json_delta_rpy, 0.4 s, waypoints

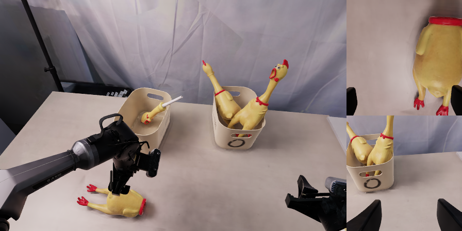R 222 -320 282, 91 -9 -40, -10 -99 0, 57. L 268 153 144, 15 16 -97, -99 5 -15, 97. Camera -21 -25 727, 68 8 -73, 12 -99 0

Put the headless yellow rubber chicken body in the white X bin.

{"right": {"position": {"x": 0.5, "y": -0.7, "z": 0.3}, "rotation": {"roll": 0.3, "pitch": -0.1, "yaw": 0.5}, "grip": 0.58}, "left": {"position": {"x": -55.8, "y": 11.3, "z": -30.0}, "rotation": {"roll": 8.5, "pitch": 0.0, "yaw": -1.1}, "grip": 1.00}}
